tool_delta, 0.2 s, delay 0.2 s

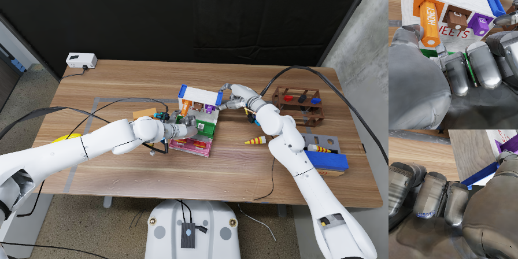R 113 704 500, -49 86 12, -23 0 -97, 64, tips -70 -129 231, -69 -207 231, -28 -145 132, -7 -147 129, 13 -153 122. L -41 722 453, 17 11 98, 84 50 -20, 21, tips -65 152 217, -66 183 218, -33 152 123, -12 153 120, 8 159 113. Camera 848, 0 89 46, 100 0 0

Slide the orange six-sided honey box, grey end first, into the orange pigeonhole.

R502499500500500500485t500500500i500500500 L500500503499498500484t500500500
